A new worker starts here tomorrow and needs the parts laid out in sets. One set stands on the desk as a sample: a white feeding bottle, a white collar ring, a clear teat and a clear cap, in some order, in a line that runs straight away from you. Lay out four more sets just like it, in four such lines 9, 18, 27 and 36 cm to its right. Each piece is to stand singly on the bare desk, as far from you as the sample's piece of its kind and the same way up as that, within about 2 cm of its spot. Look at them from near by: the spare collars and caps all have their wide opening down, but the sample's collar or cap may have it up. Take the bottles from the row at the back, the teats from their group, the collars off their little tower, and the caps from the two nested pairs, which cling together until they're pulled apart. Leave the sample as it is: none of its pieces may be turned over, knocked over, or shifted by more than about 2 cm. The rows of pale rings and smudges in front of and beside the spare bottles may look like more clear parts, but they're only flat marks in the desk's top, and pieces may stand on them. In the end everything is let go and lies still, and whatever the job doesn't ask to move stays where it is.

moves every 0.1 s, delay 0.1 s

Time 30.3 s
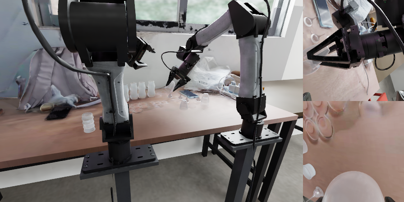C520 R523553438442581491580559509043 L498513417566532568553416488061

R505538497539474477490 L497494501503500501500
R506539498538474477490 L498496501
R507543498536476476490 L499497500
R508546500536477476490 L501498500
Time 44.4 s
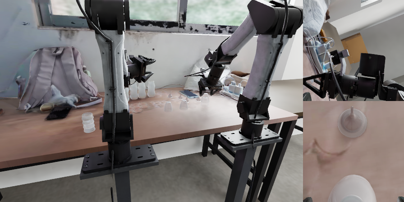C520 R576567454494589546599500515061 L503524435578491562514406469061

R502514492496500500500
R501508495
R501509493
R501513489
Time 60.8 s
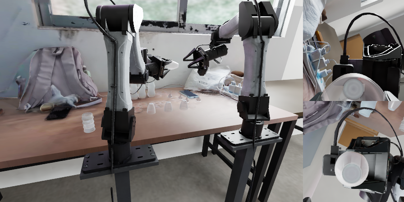C520 R544522448405532494520543412063 L524523446578490562513406468043

hold
hold
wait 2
R488502499
R476503498
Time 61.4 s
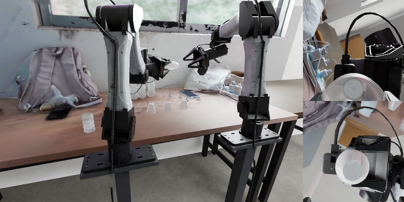C520 R544521449405532495520545413063 L524524446578491562513406469043

R459506490496500500500
R446513483489500499500
R452516482482501498500
R464519484479503497500
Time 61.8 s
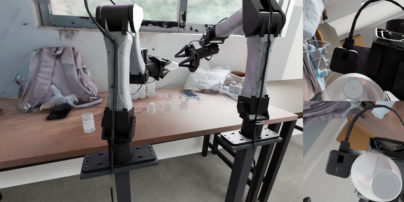C520 R530519449405530497520558421063 L523524446578491562514406469043

R481519491482503496500
R491518493486503496500 L502500498
R496516495490502497500 L502500498
R497515496493501497500 L501500498
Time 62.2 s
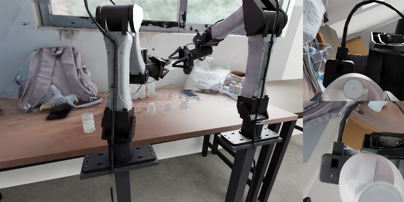C520 R524520447405530495519548414063 L523524447577491563514406469043

R497514496495500497500
R497514496497500497500
R498513496497500498500
R499509498
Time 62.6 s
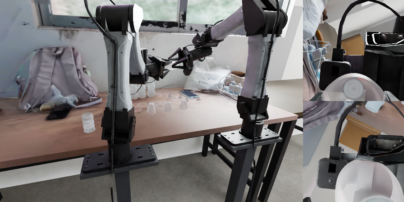C520 R524522446405531495519545413063 L524524446578491561513406469043

R500504500 L499500502
L498499502
L499500502
L499499502
hold
R500501500500500500471
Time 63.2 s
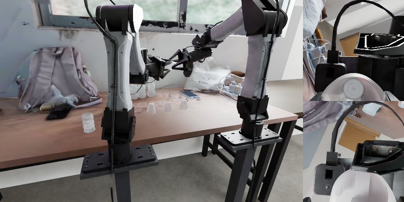C520 R524523446405532495519544412063 L524524446579491561513406469043

R500501500500500500471
R500500501500500500486
R500499502500500500492
R500499502500500500492 L501500499500501500520
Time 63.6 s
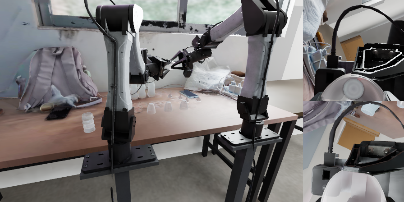C520 R524524445405532494520543412043 L523524447578491562514406469043

R500499502500500500492 L501500499500501500520
L501500500500501500512
hold
R500499501
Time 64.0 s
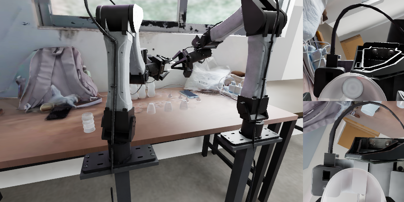C520 R524524446405532494520543412043 L523524446578491562514406469061

R500498501
R511502503504497499490 L486499496500500501500
R521506505507495497490 L472499492499500502500
R507516501521487494490 L455502476496499512500
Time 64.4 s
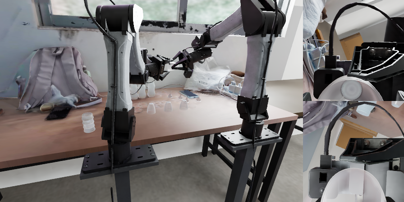C520 R525525445406534492522538410043 L522525446579492561514406470061

R487521495533480492490 L445500462496498521500
R473527488539475489490 L444490449502500528500
R467531484539473486490 L446487446508503533500
R468534485538473484490 L446490449510504537500
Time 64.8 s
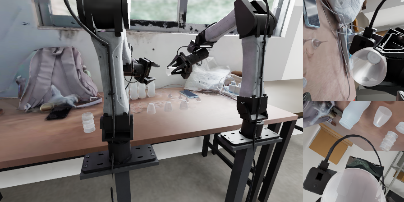C520 R521531442412545484542557429043 L504533433575523562531405497061

R469536487538474483490 L444485457514506540500
R470537488538474483490 L441483461516507543500
R471537490539475483490 L439489463514508545500
R471536491538475483490 L436495463511507547500
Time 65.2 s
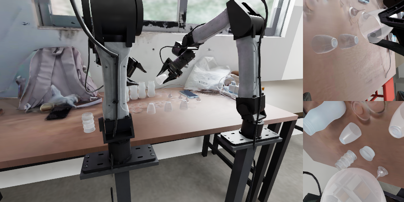C520 R509542435426564480567567468043 L487534413565552556558419508061

R472536492538476482490 L433500462507507548500
R472536493538476482490 L431503459503507548500
R473536494538476482490 L430505455498506547500
R473535495538476482490 L430506452495505547500
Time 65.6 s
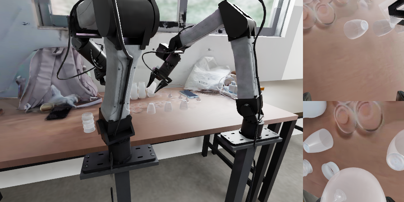C520 R497553429442580487579559513043 L468536399542574553584447508061

R473534496538476482490 L431506449492504546500
R472534497538476482490 L441504454491504540500
R472535498539477482490 L451503459490504533500
R475538500537479484490 L470501474493504521500
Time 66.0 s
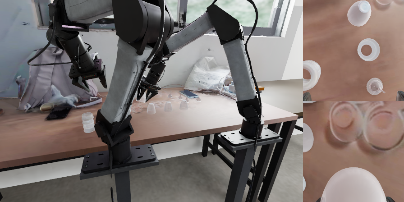C520 R486564423457590503577535553043 L448539385509588547598485510061

R479540501535480484490 L483500485496503513500
R490535505525487488490 L492498493498502508500
R499529507517493491490 L494497495499500505500
R505515508510498495490 L496497496500499504500
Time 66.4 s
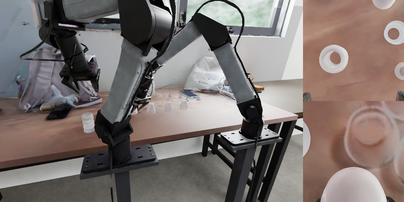C520 R477576420464591521566508575043 L443539380500590543600497507061

R508510506506500495490 L496497497500499504500
R509510502503501496490 L497497498501499503500
R508510501503501496490 L498499498
R508509500502501496490
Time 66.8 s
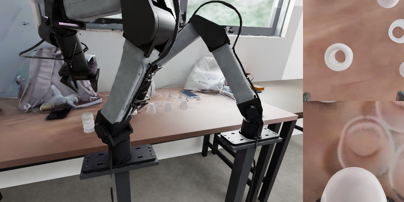C520 R476577422465590526565504576043 L442539379497590543600500507061

R508509500502501497490
R507509499
R504506499
R501502499
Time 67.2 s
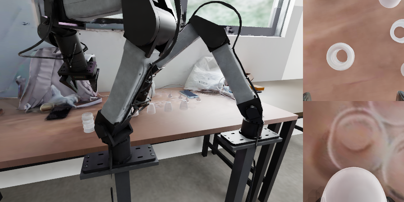C520 R478579422468591527566501575043 L442538379496590543600500508061

hold
hold
hold
hold
R500500499499499500526
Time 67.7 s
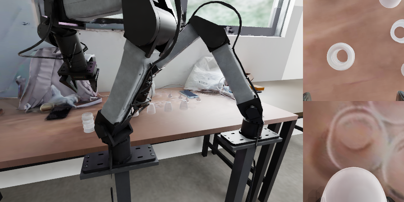C520 R478579422468590528566500575043 L442538379496590543600500508061

R500500500499500500526
R500500500499500500516
hold
hold
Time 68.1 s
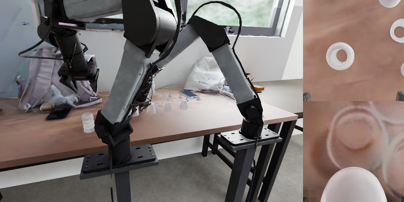C520 R478579422468591528566500575067 L442539379497590543600500508061

hold
R500493500500500501500
R500485500501500503500
R500469500501500503500
R501453500
R509429510502503505500
R513408522504505510500
R531418535505509511500
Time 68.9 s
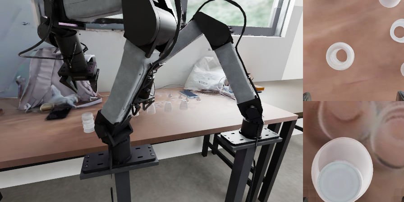C520 R484573420475594525566497575067 L442539379497590543600500508061

R549439546505513510500
R566466546503515506480
R575485541501514502480
R574489539501513502491
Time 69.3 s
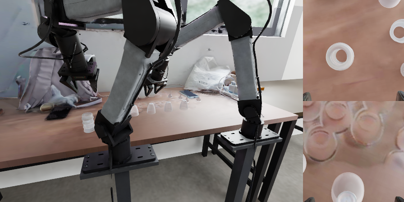C520 R502558435474591533577499563053 L442539379497590543600500508061

R571485540502513503500
R570485540503512503500
R570488539503512503500
R570494538503511503500
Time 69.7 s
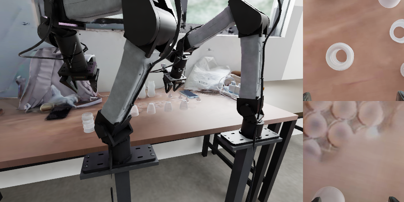C520 R528558449482592535588499548048 L442539379497590543600500508061

R570498538503511502500
R557498531503508502500
R544498524503505502500
R522497513502501502500
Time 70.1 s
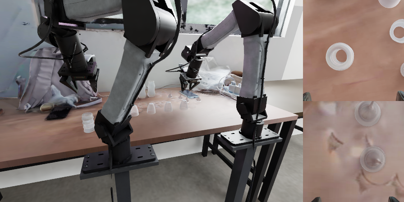C520 R551560461487591539594499534048 L442539379497590543600500508061

R509498505
R501498501
R500498501
R501498501
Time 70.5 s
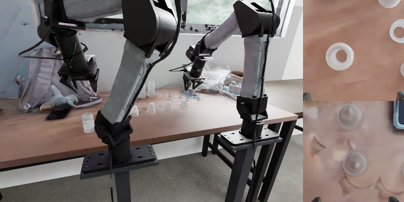C520 R554560463487591539594499533048 L442539379497590543600500508061

R501498501
R502498501
R501498501
R501498501
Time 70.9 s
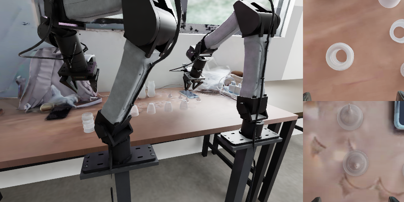C520 R554560463486591539594500534048 L442539379497590543600500508061

R500498501
R500498500
R500497500
R500498500
R499509504
R498521507
R498541509
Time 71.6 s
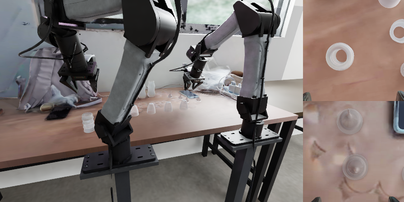C520 R554560465485590542594500534048 L442539379497590543600500508061

R498559509496501499500
R500556505495501498500
R500544502495501498500
R501524502497501499500
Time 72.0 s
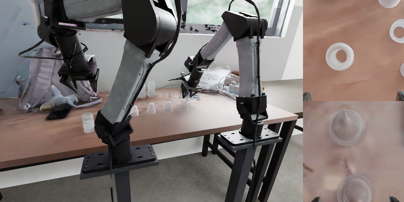C520 R553575469485590542594500534048 L442539379497590543600500508061

R501513501
R501508499
R501507499
R501507499
R501507499
R501506499
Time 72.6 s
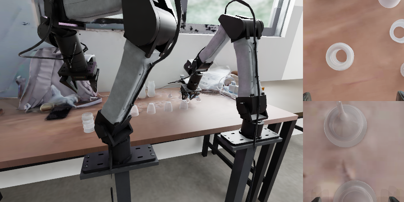C520 R553578469486590541594500533048 L442539379497590543600500508061

R501504500
hold
hold
hold
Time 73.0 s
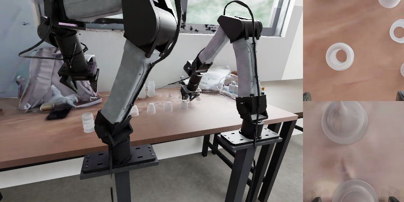C520 R553580469486591540594500533048 L442539379497590543600500508061

hold
R500500501500500500467 L497509503500485500500
R500499501500500500467 L495517505500470499500
R500499501500500500484 L496525504499457497500
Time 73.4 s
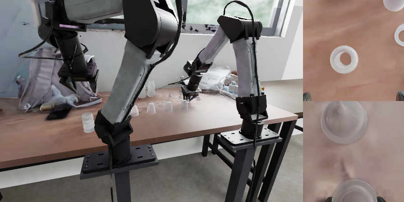C520 R553580469486591540594500533027 L441540381492589545599502513061

R499499501501500500493 L494527502499450495500
R499492501502500501493 L489542502498452495500
R499485501504500501493 L485555502498456496500
R498471499504499501490 L486558500496469496500
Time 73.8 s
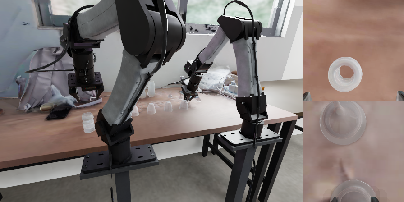C520 R553580469486591540594500533022 L439550385477588542587500549061

R498456498503499501490 L489552498496479497500
R486441486504494502490 L493531497496488499500
R472431480507489503490 L498514496496494499500
R457443464508482503490 L498504497498496500500
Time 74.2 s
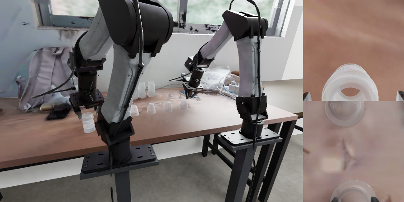C520 R554572464487592536594500534022 L436566386473590535576497565061

R446460453507477503490 L498501499498498501500
R446480441503474501504 L498501499498498501500
R450494433500474499500 L498501499498498501500
R452497432500474500490 L498501499
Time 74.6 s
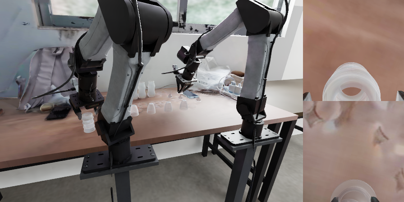C520 R537561449476590537584499554022 L436566385473590534575498566061

R452494432501474500490
R453493433501474500490
R454494433500475500504
R457495434500476500500
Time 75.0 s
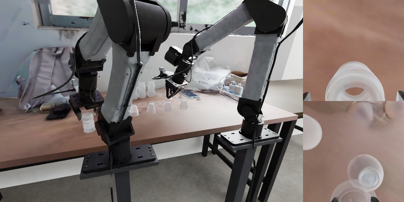C520 R519561427467590528564499577022 L436566385472590532574499567061

R457495434500477500490
R456495435500477500490
R454495436500478500504
R454507441500479501500
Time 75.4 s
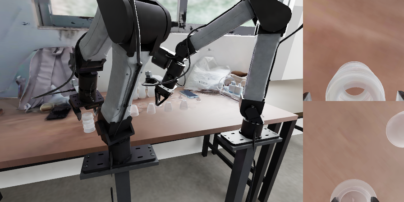C520 R504561405462591517540500592022 L436566385472590532574499567061

R456519444500480501490
R468534461500486501490
R479542475500491501504
R493537488500495500500
